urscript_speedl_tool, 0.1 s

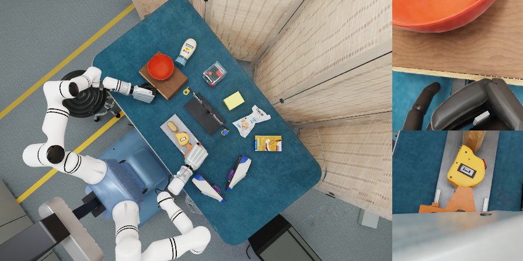R -27 1127 -65, -36 88 29, 63 0 78, 49, tips -31 69 138, -36 133 136, -29 80 72, -46 83 66, -64 89 60. L -261 1198 289, 10 87 49, 77 24 -59, 46, tips 35 70 137, 39 131 135, 32 81 71, 49 85 65, 65 90 57. Camera 1235, -1 100 4, 100 1 0

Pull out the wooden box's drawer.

speedl(in_tool([0.000, 0.000, 0.000, 0.00, 0.00, 0.00]), a=5) # right
rq_move(131) # right
set_thumb([0.000, 0.000, 0.000]) # right
set_index([0.000, 0.000, 0.000]) # right
set_middle([0.000, 0.000, 0.000]) # right
set_ring([0.000, 0.000, 0.000]) # right
set_little([0.000, 0.000, 0.000]) # right
speedl(in_tool([0.008, -0.005, -0.001, 0.02, 0.00, -0.03]), a=5) # left
rq_move(139) # left
set_thumb([0.000, 0.000, 0.000]) # left
set_index([0.000, 0.000, 0.000]) # left
set_middle([0.000, 0.000, 0.000]) # left
set_ring([0.000, 0.000, 0.000]) # left
set_little([0.000, 0.000, 0.000]) # left
